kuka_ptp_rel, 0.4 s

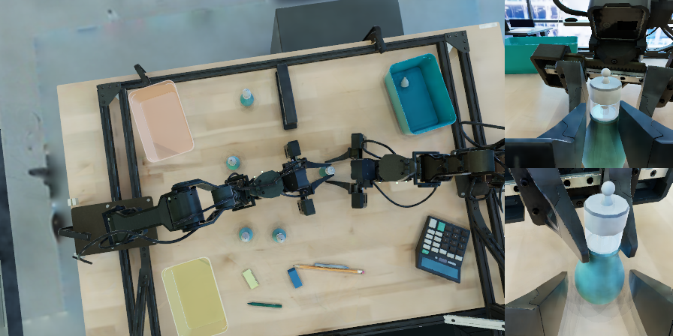R joints -6 110 21 62 1 0, 55 -78 26, 14 87 -48, 99 -16 1, 46. L joints 8 134 49 79 2 2, 56 -62 58, 8 -99 -11, -100 -8 -2, 21. Camera 34 131 1009, 6 -1 -100, -15 -99 0

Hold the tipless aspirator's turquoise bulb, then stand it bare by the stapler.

R: PTP_REL {A1 0.15, A2 1.19, A3 0.83, A4 0.85, A5 0.20, A6 0.07}
R: GRIP(14.6)
L: PTP_REL {A1 0.01, A2 -0.02, A3 -0.01, A4 -0.18, A5 0.00, A6 0.00}
L: GRIP(6.0)
